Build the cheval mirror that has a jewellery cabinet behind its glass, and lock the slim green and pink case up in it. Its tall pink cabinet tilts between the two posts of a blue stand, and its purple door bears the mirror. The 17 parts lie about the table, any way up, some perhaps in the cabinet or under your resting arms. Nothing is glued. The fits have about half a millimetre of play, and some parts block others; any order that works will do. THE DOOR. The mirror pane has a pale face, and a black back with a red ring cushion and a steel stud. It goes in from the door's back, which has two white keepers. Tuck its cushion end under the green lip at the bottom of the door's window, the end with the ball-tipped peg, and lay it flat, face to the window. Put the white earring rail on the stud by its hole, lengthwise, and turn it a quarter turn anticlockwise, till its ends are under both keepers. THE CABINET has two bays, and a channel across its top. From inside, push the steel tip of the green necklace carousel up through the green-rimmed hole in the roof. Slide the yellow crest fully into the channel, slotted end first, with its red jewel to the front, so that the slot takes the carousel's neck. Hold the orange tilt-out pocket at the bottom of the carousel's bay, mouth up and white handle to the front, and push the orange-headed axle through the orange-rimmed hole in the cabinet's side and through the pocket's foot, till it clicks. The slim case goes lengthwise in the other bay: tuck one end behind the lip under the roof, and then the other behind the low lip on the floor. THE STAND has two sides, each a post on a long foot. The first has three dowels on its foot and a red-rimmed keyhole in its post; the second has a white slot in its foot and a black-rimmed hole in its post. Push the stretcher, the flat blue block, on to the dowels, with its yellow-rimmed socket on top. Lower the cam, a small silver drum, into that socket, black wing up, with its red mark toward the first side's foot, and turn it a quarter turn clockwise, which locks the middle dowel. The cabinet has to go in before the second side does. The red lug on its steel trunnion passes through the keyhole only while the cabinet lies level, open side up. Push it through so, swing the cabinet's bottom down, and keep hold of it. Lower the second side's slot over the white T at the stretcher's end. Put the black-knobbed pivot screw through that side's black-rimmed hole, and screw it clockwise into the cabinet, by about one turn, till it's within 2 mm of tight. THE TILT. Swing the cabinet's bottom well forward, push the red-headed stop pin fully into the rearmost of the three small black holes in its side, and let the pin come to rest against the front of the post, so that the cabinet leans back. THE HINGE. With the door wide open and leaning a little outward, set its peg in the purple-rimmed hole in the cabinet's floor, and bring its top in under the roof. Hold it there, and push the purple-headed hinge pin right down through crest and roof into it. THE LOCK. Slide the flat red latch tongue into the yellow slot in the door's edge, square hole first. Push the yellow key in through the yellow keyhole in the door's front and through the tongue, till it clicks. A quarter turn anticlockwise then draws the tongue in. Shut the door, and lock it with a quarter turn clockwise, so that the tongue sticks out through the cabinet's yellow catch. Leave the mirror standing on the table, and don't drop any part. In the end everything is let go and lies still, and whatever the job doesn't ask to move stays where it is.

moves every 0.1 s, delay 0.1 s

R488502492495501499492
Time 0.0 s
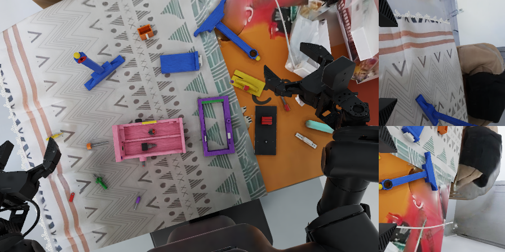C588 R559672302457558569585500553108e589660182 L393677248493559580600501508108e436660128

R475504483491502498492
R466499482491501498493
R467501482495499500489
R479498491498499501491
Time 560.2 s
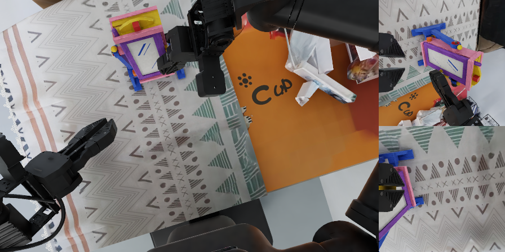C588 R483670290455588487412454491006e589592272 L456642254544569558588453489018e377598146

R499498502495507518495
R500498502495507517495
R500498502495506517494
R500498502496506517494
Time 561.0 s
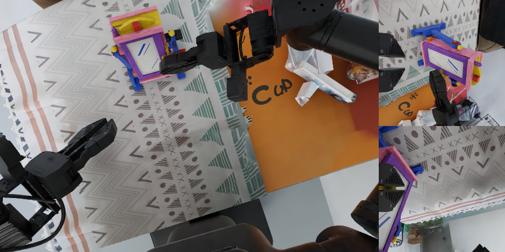C588 R481668290415552488447416513006e603604264 L456642254544569558588453489018e377598146

R501499502495506517494e507520490
R501499502495506517494e505521491
R501499502495507517494
R501499502495507517495
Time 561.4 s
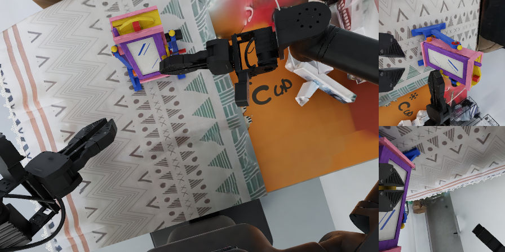C588 R481667290404528493472407522006e605611261 L456642254544569558588453489018e377598146

R501499502495506517495
R500500502495506517495
R500499503495506517495
R500501502497504509495
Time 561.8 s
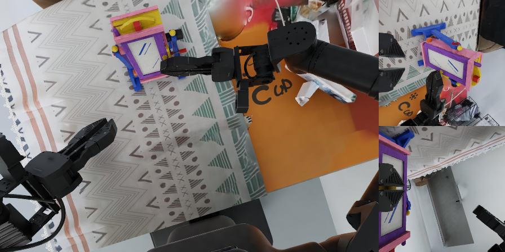C588 R482666290400502501498405530006e604617260 L456642254544569558588453489018e377598146

R500502502
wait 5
R500500501
R501500499
R501500499500500500514
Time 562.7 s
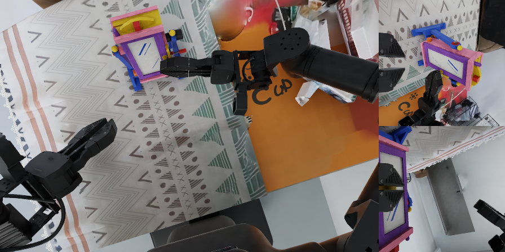C588 R481666291400500502500405531006e603620259 L456642254544569558588453489018e377598146

R501500500500500500513
R500500500500499500510
hold
R499499498
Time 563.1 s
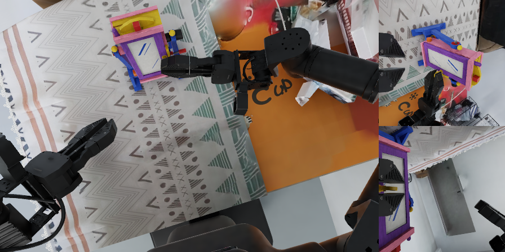C588 R482666291400501502500405531017e603619259 L456642254544569558588453489018e377598146

R498499497
R499499497
R508499497
R518499497
R529500499
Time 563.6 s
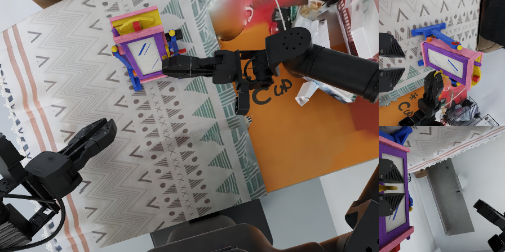C588 R485666291400500501500405531017e604619258 L456642254544569558588453489018e377598146

R531501499
R527502499
R521502498
R517501497
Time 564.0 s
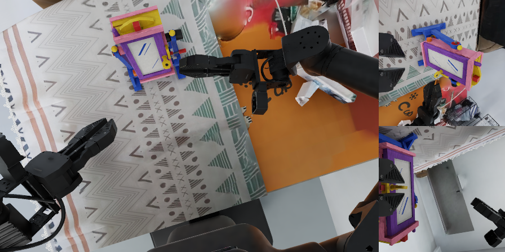C588 R496666291400500501501405531017e609616256 L456642254544569558588453489018e377598146

R515501497
R512501498
R510502498
R508502498
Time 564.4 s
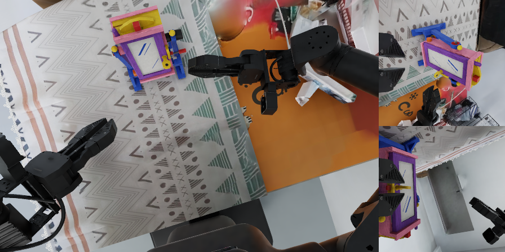C588 R500665291400500502500405531017e611615255 L456642254544569558588453489018e377598146

R508502497
R507501497
R507501498
R506501498
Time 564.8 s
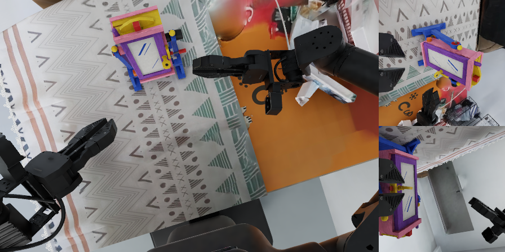C588 R503666291400500501500405531017e612615254 L456642254544569558588453489018e377598146

R504501498
R502501497
R501501497
R500501497
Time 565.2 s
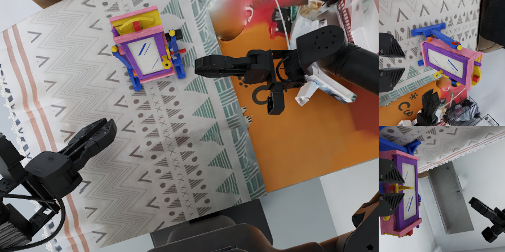C588 R504666291400500502500405531017e612615254 L456642254544569558588453489018e377598146

R500501497
R500501497
R500501497
R500501497
R500500498
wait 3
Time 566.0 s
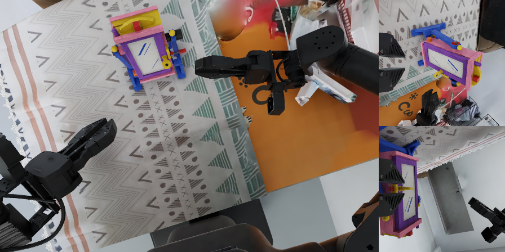C588 R504666290400500501500405531017e612615254 L456642254544569558588453489018e377598146

hold
hold
hold
hold
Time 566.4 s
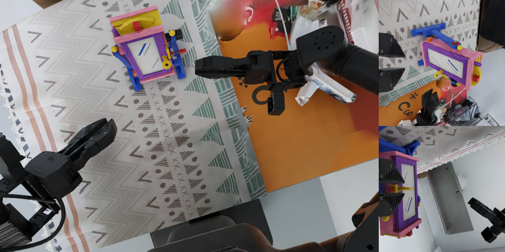C588 R504666290400500501500405531017e612615254 L456642254544569558588453489018e377598146

hold
hold
hold
hold
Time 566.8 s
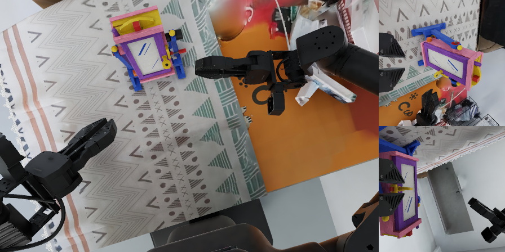C588 R504666290400500501500405531017e612615254 L456642254544569558588453489018e377598146

hold
hold
hold
hold
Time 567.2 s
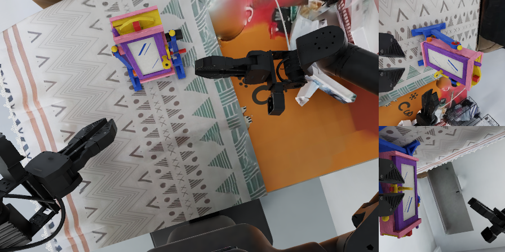C588 R504666290400500501500405531017e612615254 L456642254544569558588453489018e377598146

done
